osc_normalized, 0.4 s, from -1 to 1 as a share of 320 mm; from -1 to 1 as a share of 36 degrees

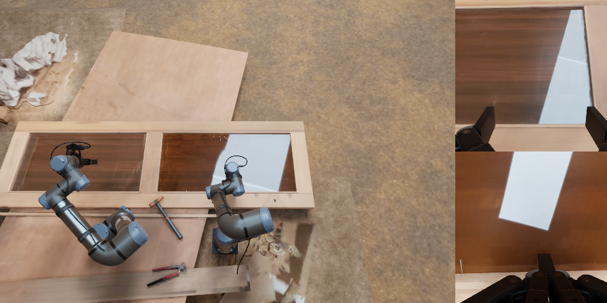R 347 -402 41, 0 0 -100, -2 -100 0, 1. L 367 419 392, 46 0 -89, -1 -100 0, 87. Camera -373 -358 1977, 45 -1 -89, 0 -100 1

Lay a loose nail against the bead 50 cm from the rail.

[0.001, -0.001, 0.002, 0.002, -0.004, -0.002, 1.00, 0.000, 0.000, 0.000, 0.000, 0.000, 0.000, -0.99]
